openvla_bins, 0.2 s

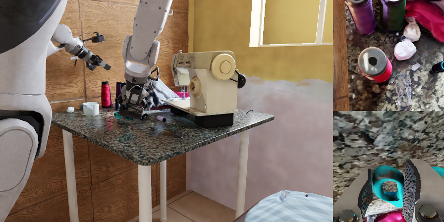R -129 20 915, -21 83 52, -97 -22 -5, 24. L -297 -202 1250, 61 47 64, 65 17 -74, 121. Camera 250, 0 -98 -20

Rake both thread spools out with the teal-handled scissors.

132 140 130 130 135 92 0 128 128 128 128 128 128 255
